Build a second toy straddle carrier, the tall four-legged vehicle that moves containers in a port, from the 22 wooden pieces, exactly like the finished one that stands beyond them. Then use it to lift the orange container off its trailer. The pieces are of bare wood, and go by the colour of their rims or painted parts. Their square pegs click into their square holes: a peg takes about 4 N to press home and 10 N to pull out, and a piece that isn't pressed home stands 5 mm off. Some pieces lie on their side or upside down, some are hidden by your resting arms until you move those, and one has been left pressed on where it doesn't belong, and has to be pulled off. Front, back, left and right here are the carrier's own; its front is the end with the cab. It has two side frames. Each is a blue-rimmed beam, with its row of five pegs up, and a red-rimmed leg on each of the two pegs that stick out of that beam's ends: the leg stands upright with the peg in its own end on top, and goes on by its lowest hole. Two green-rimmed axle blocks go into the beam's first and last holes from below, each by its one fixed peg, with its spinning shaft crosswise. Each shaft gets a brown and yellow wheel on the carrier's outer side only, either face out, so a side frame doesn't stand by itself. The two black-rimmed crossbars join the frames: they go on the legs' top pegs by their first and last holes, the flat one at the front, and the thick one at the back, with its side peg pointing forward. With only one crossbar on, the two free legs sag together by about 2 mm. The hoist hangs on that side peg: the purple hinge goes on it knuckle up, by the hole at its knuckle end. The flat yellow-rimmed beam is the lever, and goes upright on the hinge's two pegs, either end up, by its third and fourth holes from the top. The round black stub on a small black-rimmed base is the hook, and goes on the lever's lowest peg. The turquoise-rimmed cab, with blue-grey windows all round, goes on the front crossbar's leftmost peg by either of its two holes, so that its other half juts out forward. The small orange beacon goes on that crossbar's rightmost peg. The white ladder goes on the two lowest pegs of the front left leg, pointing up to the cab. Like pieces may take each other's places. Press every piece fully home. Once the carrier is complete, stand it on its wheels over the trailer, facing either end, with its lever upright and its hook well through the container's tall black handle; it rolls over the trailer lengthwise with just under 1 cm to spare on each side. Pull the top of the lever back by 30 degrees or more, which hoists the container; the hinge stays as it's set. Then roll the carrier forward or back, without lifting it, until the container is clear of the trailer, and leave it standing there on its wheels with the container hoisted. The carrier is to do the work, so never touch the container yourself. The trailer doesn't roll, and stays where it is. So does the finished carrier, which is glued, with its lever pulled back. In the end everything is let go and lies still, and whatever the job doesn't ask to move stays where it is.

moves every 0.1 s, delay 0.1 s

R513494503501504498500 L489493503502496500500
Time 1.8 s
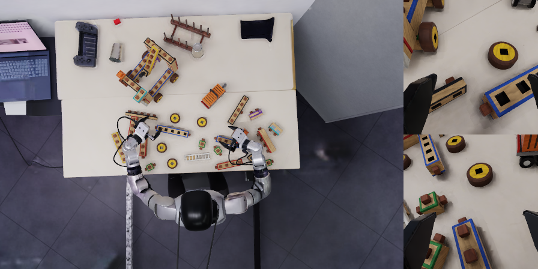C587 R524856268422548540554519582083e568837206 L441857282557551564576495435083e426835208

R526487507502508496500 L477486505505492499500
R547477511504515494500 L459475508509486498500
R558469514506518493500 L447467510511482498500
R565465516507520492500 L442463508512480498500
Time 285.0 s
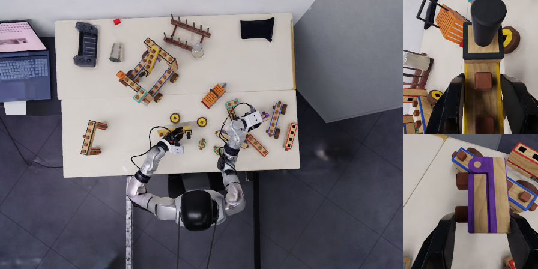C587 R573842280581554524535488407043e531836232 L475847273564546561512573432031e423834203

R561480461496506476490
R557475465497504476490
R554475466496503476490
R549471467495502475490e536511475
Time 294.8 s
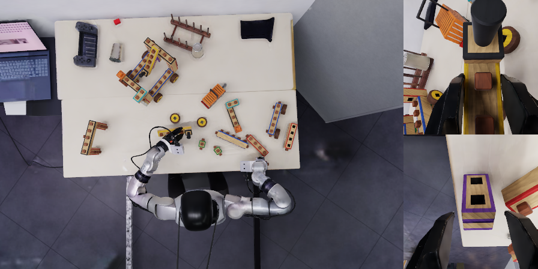C587 R571864232526597502494499600048e576792200 L475847273564546561512573432031e423834203

R506521498
R506520498
R505515497
R503511498
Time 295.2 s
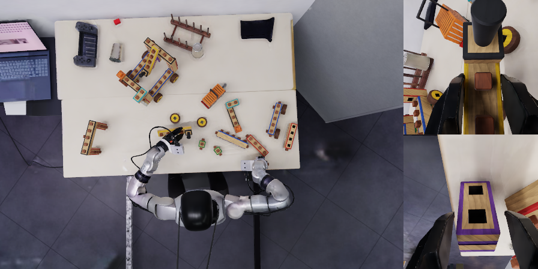C587 R573869232526597502494500600048e575792204 L475847273564546561512573432031e423834203

R502506498500500501460
R501504498499500500460
R501502498499500500467
R501501497499501500470
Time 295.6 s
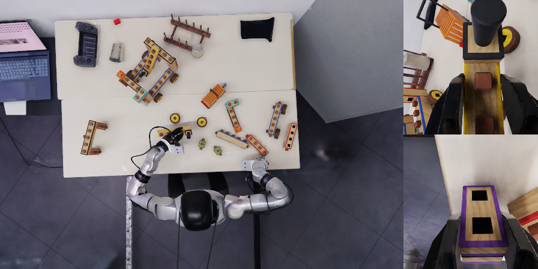C587 R573870232526597502494500600031e575792206 L475847273564546561512573432031e423834203

R501501498500501500470
R502501498500500500470
R501501498
R501501498
R501501498
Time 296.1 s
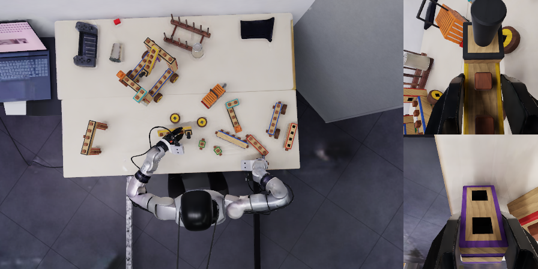C587 R573870232525597502494500600031e575792205 L475847273564546561512573432031e424834203

R501501498
R501501498
R501501498
R501501498
R501501498
R501501498
R501501498
R501501498
R501501498
R501501498
R501495498 L505496502507502502490
R501488498 L511493503514504504490
R502476499500503501490 L522488503524508507490
R502468501501506502490 L531484501531511508490
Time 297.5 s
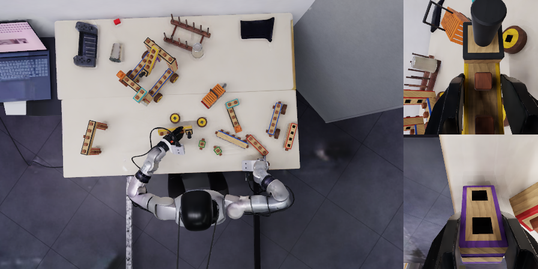C587 R574867231525597501497500600031e576793200 L478845274564540565507582443031e424835204

R508462503503517505490 L538482495535515509490
R512459505505525508490 L542483488535517509490
R513460506507532512490 L546486479533520508490
R511463506507534515490 L547487473532521508490
